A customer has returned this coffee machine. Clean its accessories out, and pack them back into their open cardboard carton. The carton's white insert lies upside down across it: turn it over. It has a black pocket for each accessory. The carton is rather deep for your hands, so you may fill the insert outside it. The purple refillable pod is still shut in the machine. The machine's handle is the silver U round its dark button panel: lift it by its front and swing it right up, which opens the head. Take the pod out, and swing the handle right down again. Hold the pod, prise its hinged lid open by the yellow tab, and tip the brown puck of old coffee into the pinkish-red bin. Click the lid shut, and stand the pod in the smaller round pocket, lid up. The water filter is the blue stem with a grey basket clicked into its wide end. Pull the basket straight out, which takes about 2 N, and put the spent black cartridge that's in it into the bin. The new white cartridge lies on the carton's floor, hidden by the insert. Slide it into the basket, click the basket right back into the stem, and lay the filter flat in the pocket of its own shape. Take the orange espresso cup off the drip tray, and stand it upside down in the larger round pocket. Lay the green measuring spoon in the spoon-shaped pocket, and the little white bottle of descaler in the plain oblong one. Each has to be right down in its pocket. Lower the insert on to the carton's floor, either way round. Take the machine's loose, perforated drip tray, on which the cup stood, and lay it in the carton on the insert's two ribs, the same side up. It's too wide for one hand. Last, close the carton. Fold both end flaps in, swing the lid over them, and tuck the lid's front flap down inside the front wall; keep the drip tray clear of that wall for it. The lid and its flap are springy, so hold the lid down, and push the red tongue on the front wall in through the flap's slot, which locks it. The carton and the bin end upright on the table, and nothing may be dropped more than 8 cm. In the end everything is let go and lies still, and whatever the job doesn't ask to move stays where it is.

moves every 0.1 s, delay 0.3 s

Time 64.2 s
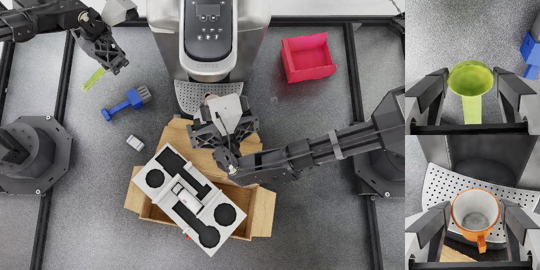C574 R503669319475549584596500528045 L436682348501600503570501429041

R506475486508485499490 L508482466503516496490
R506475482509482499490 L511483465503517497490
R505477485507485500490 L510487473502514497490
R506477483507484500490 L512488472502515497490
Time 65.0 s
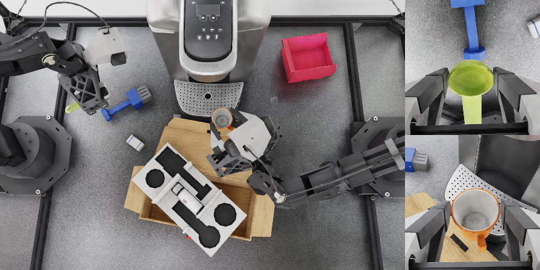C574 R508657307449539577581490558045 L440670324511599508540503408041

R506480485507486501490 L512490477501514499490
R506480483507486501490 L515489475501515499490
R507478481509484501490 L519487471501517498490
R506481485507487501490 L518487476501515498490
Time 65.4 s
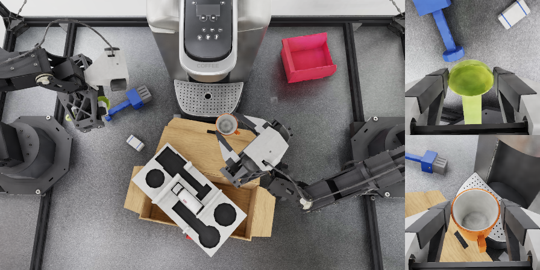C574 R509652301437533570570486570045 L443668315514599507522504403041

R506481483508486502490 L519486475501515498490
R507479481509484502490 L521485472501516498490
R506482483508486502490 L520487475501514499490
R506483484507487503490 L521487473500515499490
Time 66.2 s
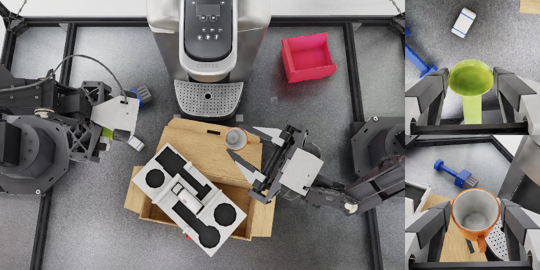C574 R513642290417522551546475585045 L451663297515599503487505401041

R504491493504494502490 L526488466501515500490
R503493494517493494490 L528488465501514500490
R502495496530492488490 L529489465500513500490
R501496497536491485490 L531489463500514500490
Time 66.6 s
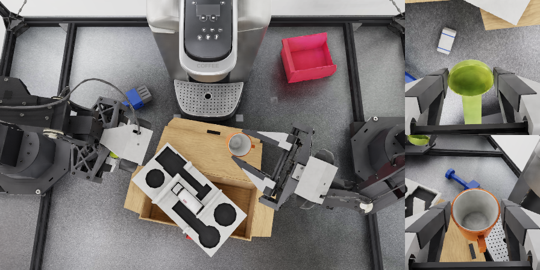C574 R514639287413519545539472588045 L457660287513599501470505405041

R502496498523494490490 L522491475500509499490
R502496499523495490490 L523491475500508499490
R502496500530494487490 L528491472500508499490
R501496500535493485490 L532491465501510499490
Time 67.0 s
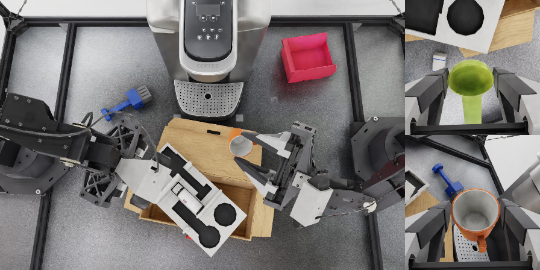C574 R514639286412519543523437574045 L465658277512599500456505410041

R501496500523495491490 L524492475500507499490
R501496500523495491490 L525493476500506498490
R502496500530494487490 L531494474500506498490
R502496501535493485490 L536495469500507499490
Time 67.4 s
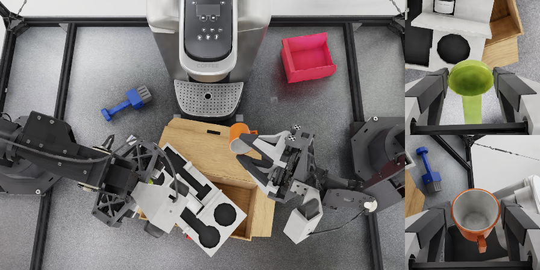C574 R514640286412519543505413548045 L472658268510599500448505415041

R502496501522496491490 L525494477500506499490
R502496500522496491490 L527495478499505498490
R501496500530494487490 L533496476499505497490
R501496501534493485490 L537496473499505497490
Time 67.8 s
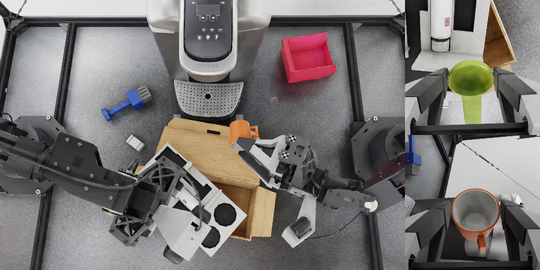C574 R514640286411518543487402515045 L481658261509600500443505418041

R501496500522495491490 L527495479499504497490
R501496500521496492490 L523496481500504497490
R501496500524495490490 L523496482500503497490
R501495501525495490490 L523497481499503497490
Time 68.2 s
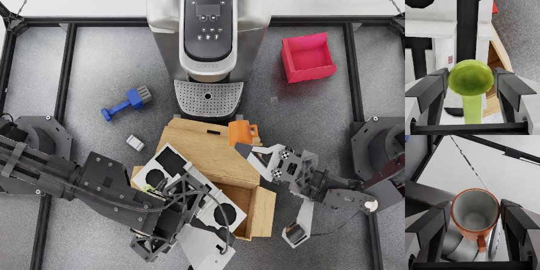C574 R515640286411519542470407479045 L490660255509600500439506421041

R501495501520496492490 L520496483499503498490
R501496501516497494490 L518495486499503497490
R501495500511498497490 L513494489499502497490
R501495500514498495490 L511494490499502497490
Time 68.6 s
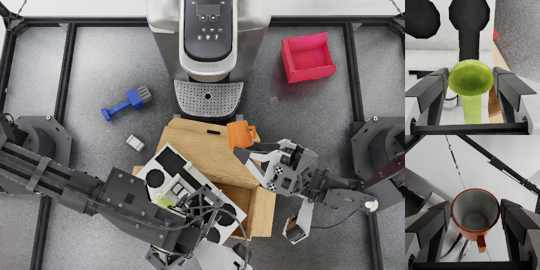C574 R515641286411518542461422452045 L496662250509600501437506423041

R501495501518497493490 L510494490499502498490
R501496501520496492490 L510495490
R501495500520496492490 L510495491
R501495500520496492490 L510496490499502498490
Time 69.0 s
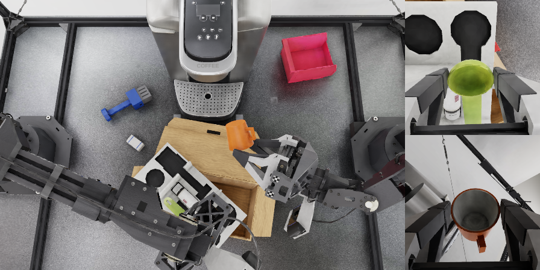C574 R515641287412518543456435437045 L499663248509600501436506424041

R501495500516497494490 L509494491499502497490
R500494500529494488490 L507493492499502497490
R500494500544491481490 L506491493499501497490
R500495500532494486490 L506490494499501497490
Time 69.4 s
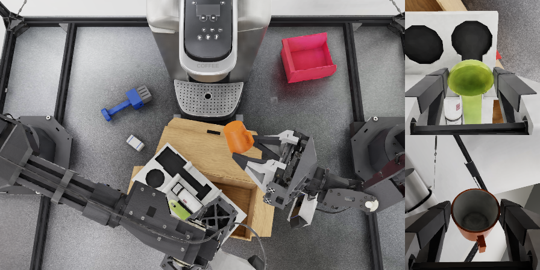C574 R515641287411519543454457422045 L501665247508600501435506424041

R500494500513498496490 L506490495499501497490
R500494499503499500490 L505490495498501497490
R500494499 L505489495498501497490
R500494499 L503491496
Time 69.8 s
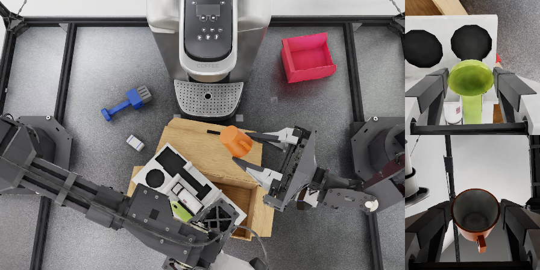C574 R516641288412519543456497410045 L501665247507600501435506425041

R500493500 L502494497
R500495500 L501496497
R499496499 L500496498
R499497499
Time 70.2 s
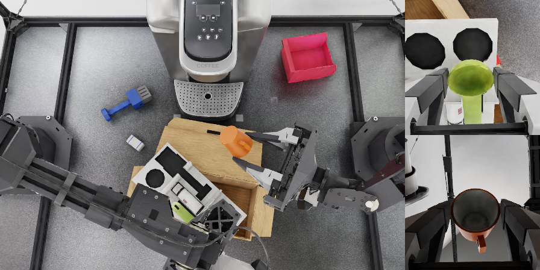C574 R516640288411519543456497410045 L502663246509600500434506425041

R499498499
hold
hold
hold
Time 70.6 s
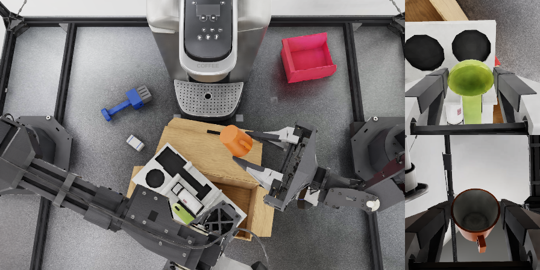C574 R515639288411518543456498410045 L502663245510600500434506425041

hold
hold
hold
hold
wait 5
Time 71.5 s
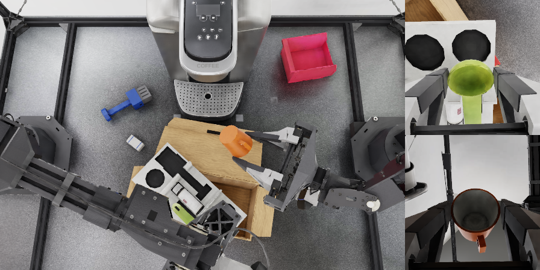C574 R515639287411518542457498410045 L502663245510599500434506425041

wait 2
L503501499
L505502497501500501490
L504502498
L502506498
L501514499502500503490
L501520499502500504490
L501525499503501505490
L501527499502501505490
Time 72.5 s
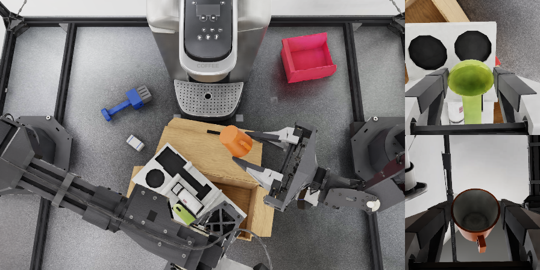C574 R515639287411518542457498410045 L503661245511599500434507425041

L500522499502500504490
L500521499502500504490
L499522499502500505490
L499522499502500505490
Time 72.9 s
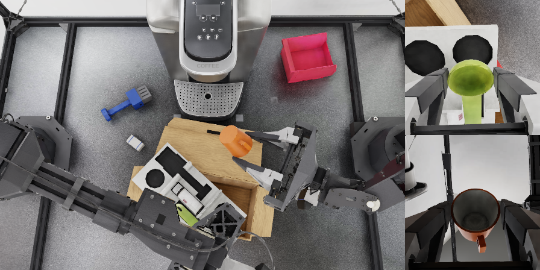C574 R515639287411518542457498410045 L503666245508600501434506426041

L499519499502500504490
L500515499502500503490
L500515499501500503490
L500515499501500503490
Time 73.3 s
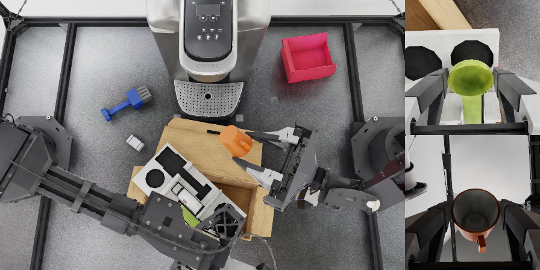C574 R515639287411518542457498410045 L503670245504600503433505426041

L500517499502500504490
L500515499501500503490
L500512499
L500509499
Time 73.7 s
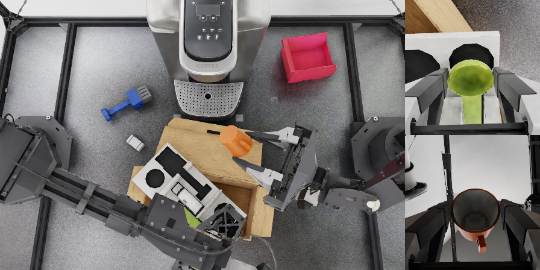C574 R515639287411518542457498410045 L503672245503600504433504426041

L499509500
L499509500
L499509500
L500508500
L500505499
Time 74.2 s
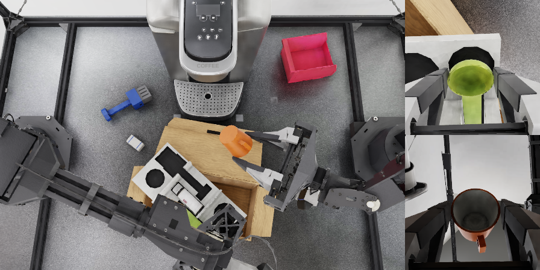C574 R515639287411518542457498410045 L503673245502600504433504426041

L500502499
L500501500
hold
hold
